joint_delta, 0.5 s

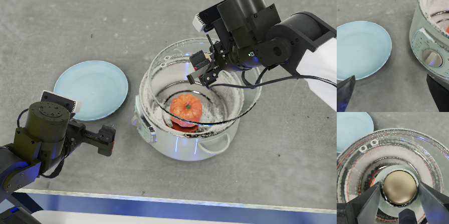R joints 41 90 91 -53 3 1, 325 -39 244, 48 38 -79, 62 -78 0, 45. L joints -31 40 28 -25 -11 -7, 240 196 136, 75 -23 -61, -30 -95 0, 88. Camera -114 14 753, 53 3 -85, 6 -100 1

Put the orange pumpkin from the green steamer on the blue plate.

R419404437498518521479 L404734751339531492500
